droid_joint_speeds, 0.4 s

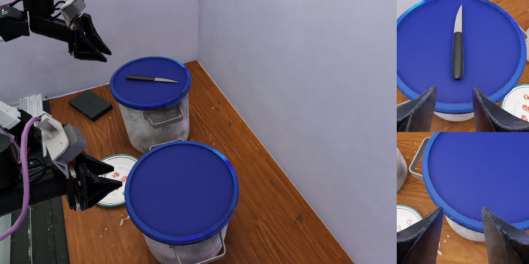R joints 36 53 65 -29 24 7, 278 -181 333, 95 18 -27, 19 -98 0, 40. L joints 2 66 75 -28 30 10, 348 242 341, 84 -48 -27, -49 -87 1, 35. Camera 319 -508 786, 26 60 -75, 92 -40 0

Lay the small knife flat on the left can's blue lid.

done
